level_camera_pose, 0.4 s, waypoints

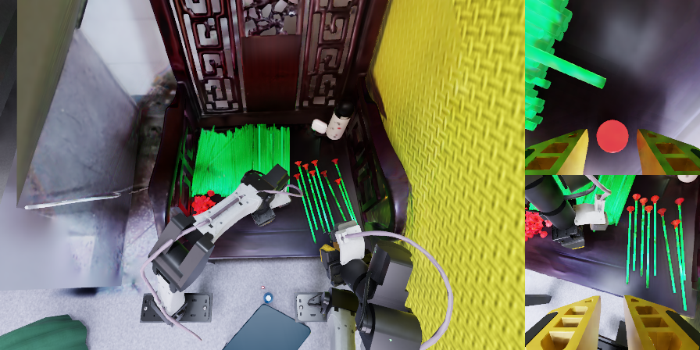R 152 666 72, -28 75 60, 95 10 31, 18. L -23 882 209, 0 100 -1, 47 0 -88, 37. Camera 906, -2 93 36, 100 2 0
R538666268472575560595510531018 L494720302500600499547500412037

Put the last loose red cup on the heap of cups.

L494721302500600499547499412033
